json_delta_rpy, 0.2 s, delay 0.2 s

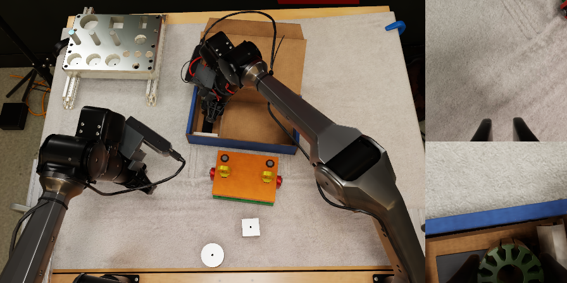R 436 94 46, 9 37 -92, 97 -25 -1, 39. L 230 227 160, 20 -15 -97, -60 -80 0, 13. Camera 11 33 853, 37 6 -93, 0 -100 -7

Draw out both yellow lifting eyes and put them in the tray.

{"right": {"position": {"x": -2.5, "y": -0.7, "z": 24.6}, "grip": 0.55}, "left": {"position": {"x": 2.7, "y": -10.8, "z": -3.5}, "rotation": {"roll": -3.0, "pitch": -1.2, "yaw": -4.6}, "grip": 0.34}}
